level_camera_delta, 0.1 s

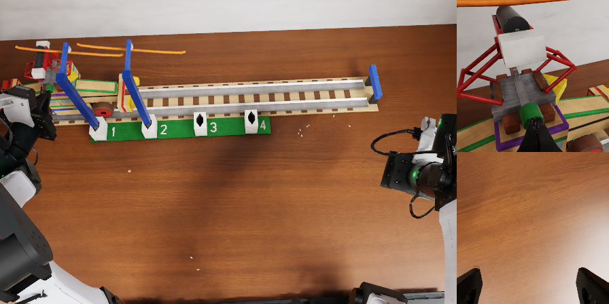R 346 708 236, 11 92 36, 96 0 -29, 68. L -406 732 429, 21 18 96, 97 4 -22, 0. Camera 899, 0 93 37, 100 0 0

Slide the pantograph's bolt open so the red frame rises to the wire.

R500500500500500500501 L497502499499498500500
